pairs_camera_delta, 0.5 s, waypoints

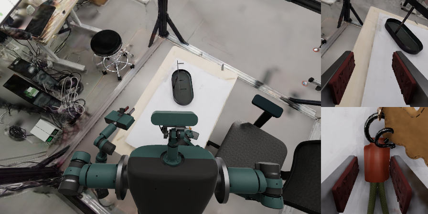R 166 167 1180, 3 7 100, 94 35 -6, 28. L -186 13 1028, 45 -57 69, 89 24 -38, 36. Camera 1185, -1 -33 -95

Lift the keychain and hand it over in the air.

R: position x=+3 y=+0 z=+0 rotation rx=+0.2 ry=+0.6 rz=+0.0 grip=-28 | L: position x=-4 y=+0 z=+1 rotation rx=-0.1 ry=-0.1 rz=+0.3 grip=-1
